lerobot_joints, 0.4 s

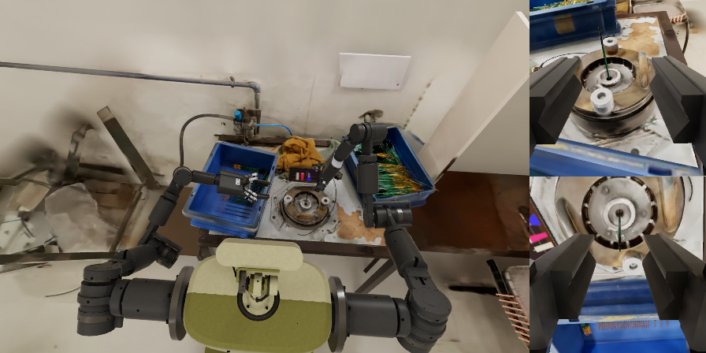R joints -26 90 83 -67 21 125 123, 528 -204 237, 5 19 -98, -96 29 1, 32. L joints -120 -92 116 -92 -65 74 54, 492 8 225, 8 -92 -37, -99 -6 -9, 47. Camera -147 -17 1252, 57 3 -82, 6 -100 1
{"right_j1.pos": -26.5, "right_j2.pos": 90.3, "right_j3.pos": 83.2, "right_j4.pos": -67.2, "right_j5.pos": 20.7, "right_j6.pos": 124.8, "right_j7.pos": 123.3, "right_grip.pos": 42, "left_j1.pos": -119.6, "left_j2.pos": -92.0, "left_j3.pos": 115.6, "left_j4.pos": -91.9, "left_j5.pos": -65.0, "left_j6.pos": 73.6, "left_j7.pos": 53.7, "left_grip.pos": 61}

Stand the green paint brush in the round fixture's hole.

{"right_j1.pos": -26.8, "right_j2.pos": 90.0, "right_j3.pos": 83.5, "right_j4.pos": -67.9, "right_j5.pos": 21.1, "right_j6.pos": 125.3, "right_j7.pos": 123.2, "right_grip.pos": 43, "left_j1.pos": -119.6, "left_j2.pos": -92.0, "left_j3.pos": 115.6, "left_j4.pos": -91.9, "left_j5.pos": -65.0, "left_j6.pos": 73.6, "left_j7.pos": 53.7, "left_grip.pos": 62}
